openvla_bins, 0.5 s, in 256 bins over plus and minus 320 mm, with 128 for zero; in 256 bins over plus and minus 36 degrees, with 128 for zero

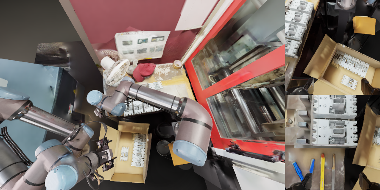R -229 103 809, 5 30 95, 17 94 -30, 88. L -175 320 598, 26 20 95, 35 89 -28, 88. Camera 974, 8 -33 -94

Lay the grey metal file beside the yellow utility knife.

128 128 128 128 128 128 255 128 128 128 128 128 128 255
